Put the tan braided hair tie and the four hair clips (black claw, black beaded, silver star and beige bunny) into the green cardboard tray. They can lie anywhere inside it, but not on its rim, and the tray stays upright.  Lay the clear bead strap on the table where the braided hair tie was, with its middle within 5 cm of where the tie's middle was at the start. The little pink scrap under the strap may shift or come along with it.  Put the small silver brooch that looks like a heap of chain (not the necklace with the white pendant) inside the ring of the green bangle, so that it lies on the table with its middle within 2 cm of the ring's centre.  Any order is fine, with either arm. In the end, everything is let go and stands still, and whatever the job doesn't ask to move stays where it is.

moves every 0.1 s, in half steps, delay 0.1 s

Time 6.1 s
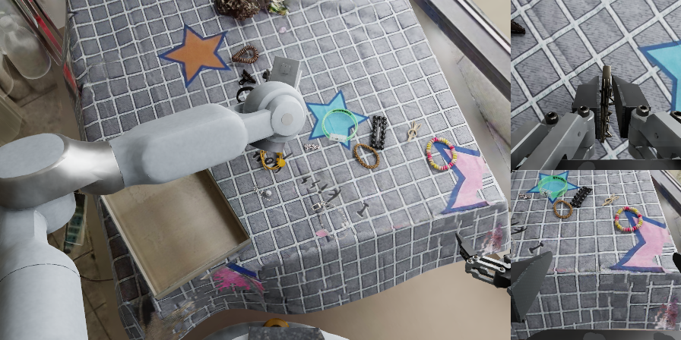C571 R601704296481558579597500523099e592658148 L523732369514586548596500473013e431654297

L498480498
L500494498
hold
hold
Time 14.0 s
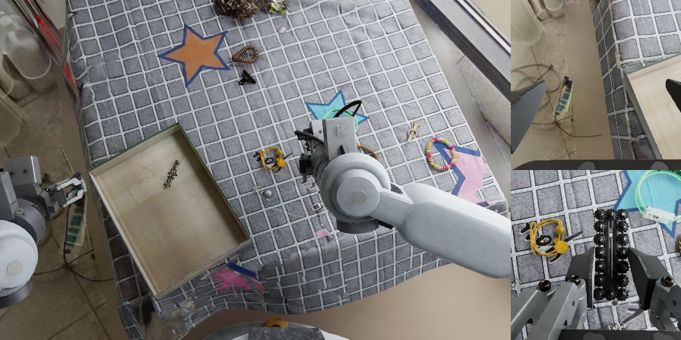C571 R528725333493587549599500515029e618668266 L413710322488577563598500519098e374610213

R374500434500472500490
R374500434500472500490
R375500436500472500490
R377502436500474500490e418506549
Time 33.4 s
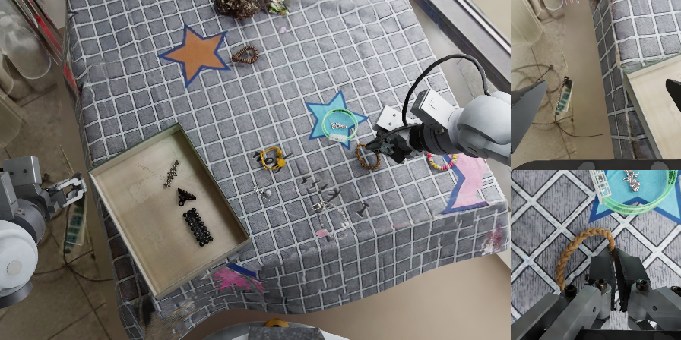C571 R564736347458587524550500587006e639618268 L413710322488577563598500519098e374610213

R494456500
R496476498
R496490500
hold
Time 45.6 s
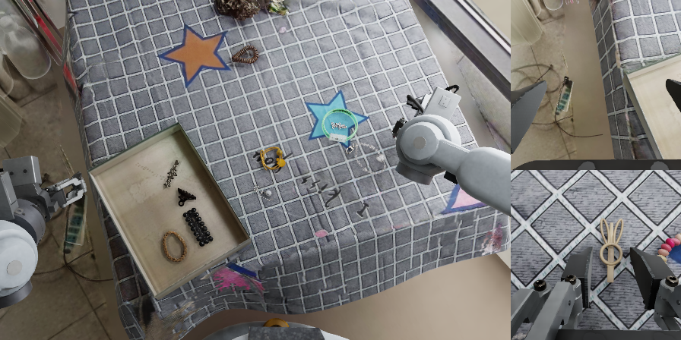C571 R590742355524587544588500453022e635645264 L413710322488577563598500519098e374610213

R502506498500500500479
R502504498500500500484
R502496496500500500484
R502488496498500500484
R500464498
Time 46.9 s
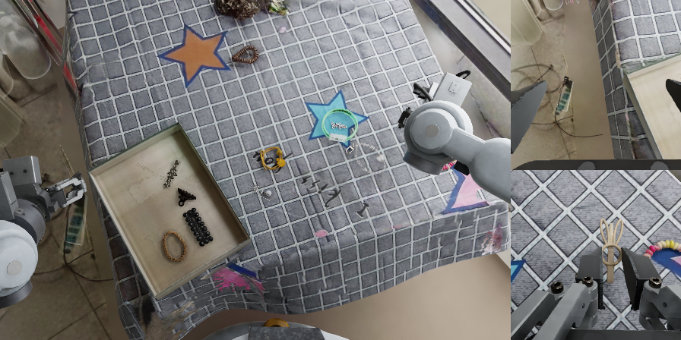C571 R591731355524587544588499453018e638642263 L413710322488577563598500519098e374610213

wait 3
R484480495502494500490
R467462491502488500490
R424464478502478502490
R391476467504472502490
R368492454502466502490
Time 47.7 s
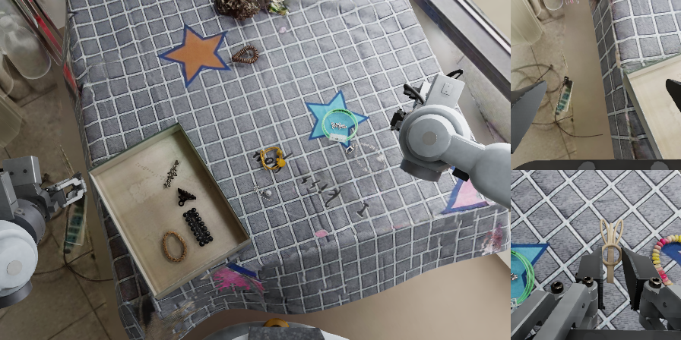C571 R578725351518586548594500465018e637642264 L413710322488577563598500519098e374610213

R362500449502464502490
R363504449502462502490e468538521
R361504447502460502490e464544521
R363502449502462502490
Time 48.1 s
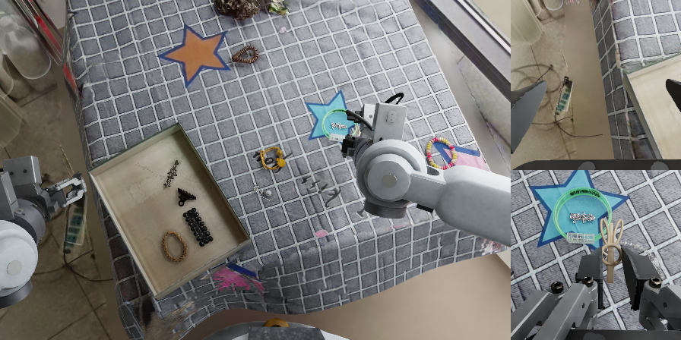C571 R551725342503585553600501491018e631647269 L413710322488577563598500519098e374610213

R364500451502460502490
R366502450502458502490
R368502450504458502490
R368502450504458502490e442542527
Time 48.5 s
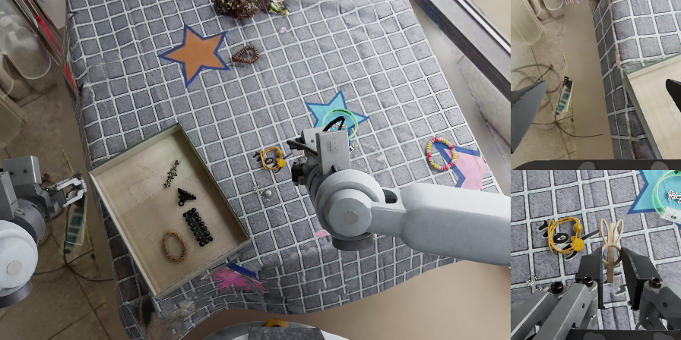C571 R523725332487583554598502521018e621653275 L413710322488577563598500519098e374610213

R365502449502458502490e438544525
R366502450502462502490
R370502454504462502490
R370504452502462500490
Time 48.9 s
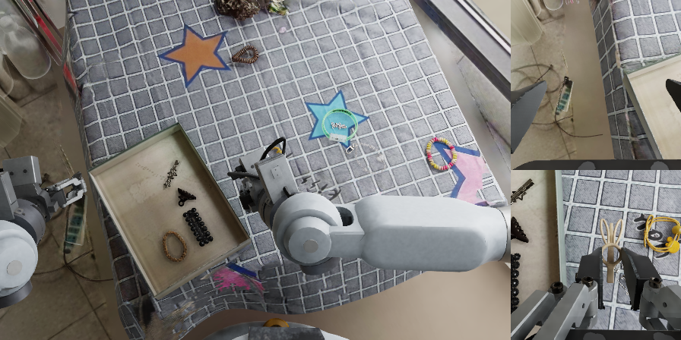C571 R495724322470581550587502549018e608659282 L413710322488577563598500519098e374610213

R372502456504464500490
R372508458504466500490
R376522458502466500490
R407554471502472500490
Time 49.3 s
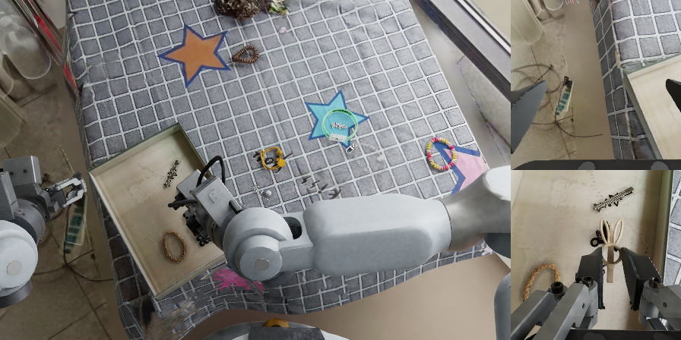C571 R468726312457580542571502570018e593662288 L413710322488577563598500519098e374610213

R443582485504478498490e453500514
R481580493502490496514e473498508
R498556500500498498514
R500528504500502500511
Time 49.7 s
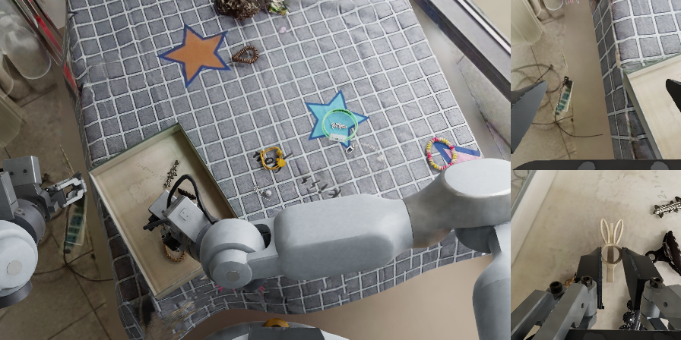C571 R460738310453579539564500576027e585662290 L413710322488577563598500519098e374610213

R500512500
hold
hold
hold
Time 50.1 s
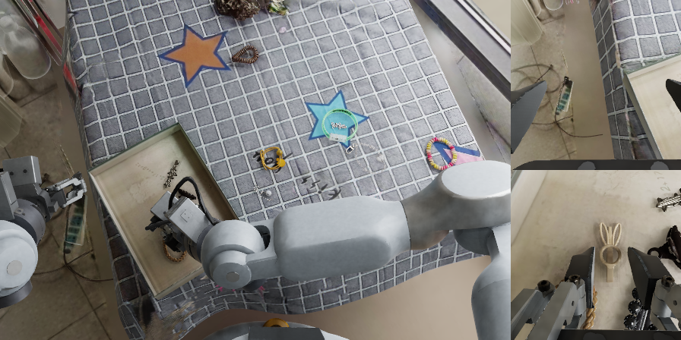C571 R460740310454580539565501576030e584662290 L413710322488577563598500519098e374610213

R500478500
R500454500
R504418494500498500540
R513400487500498500540
R524398474500498502539e528448522
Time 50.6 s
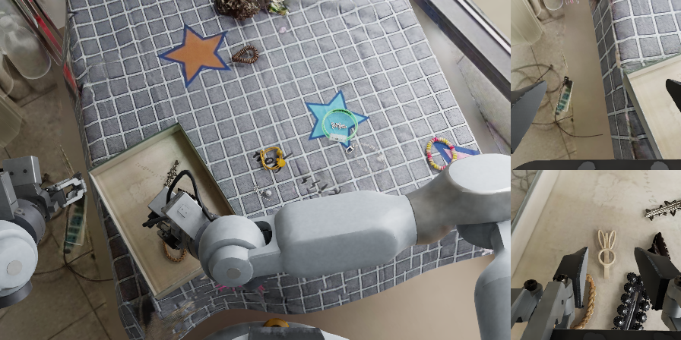C571 R462727309455580539565500576060e587658292 L413710322488577563598500519098e374610213

R535408463500498504520e534444521
R536436467502498502509
R532460467
R517480481
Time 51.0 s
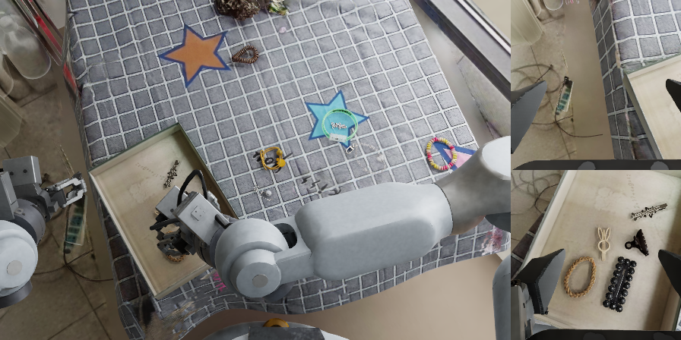C571 R469714303454580539565500576080e591651295 L413710322488577563598500519098e374610213

R504490494e503480508
Re497482508
hold
R500502494
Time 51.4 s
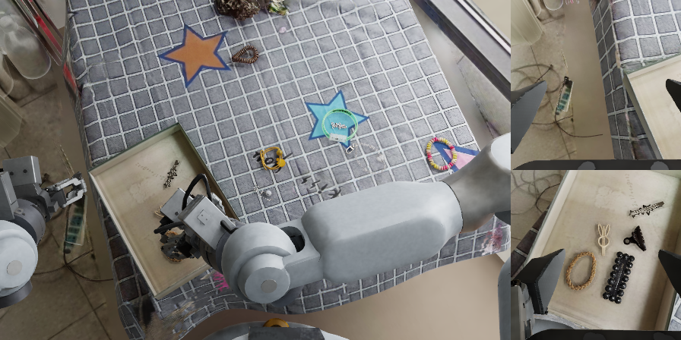C571 R470713302454580539565500576080e593649296 L413710322488577563598500519098e374610213

R500500494
R500500496
hold
hold
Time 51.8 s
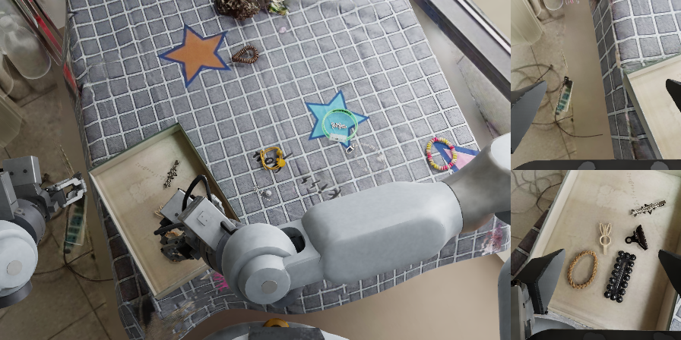C571 R470713302454580539564500576080e593649296 L413710322488577563598500519098e374610213

hold
hold
hold
hold
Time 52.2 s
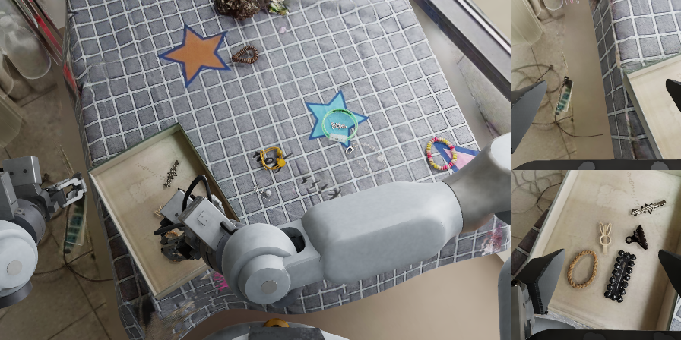C571 R470713302454580539565500576080e593649296 L413710322488577563598500519098e374610213

hold
hold
hold
hold
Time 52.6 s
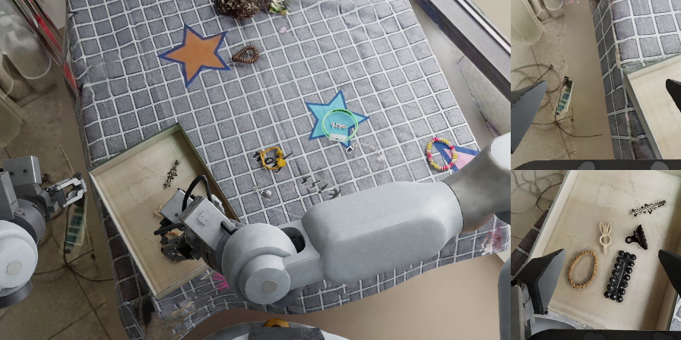C571 R470713302454580539564500576080e593649296 L413710322488577563598500519098e374610213

hold
hold
hold
hold
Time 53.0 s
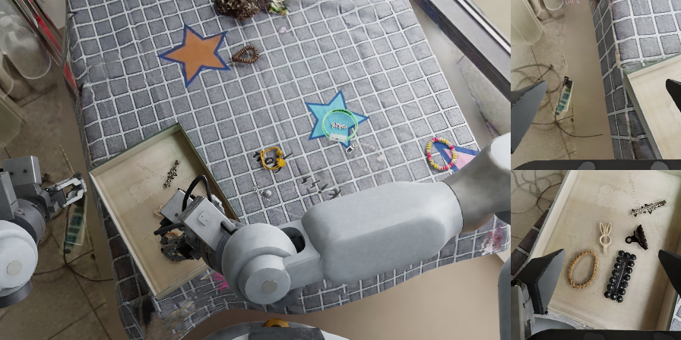C571 R470713302454580539564500576080e593649296 L413710322488577563598500519098e374610213

done
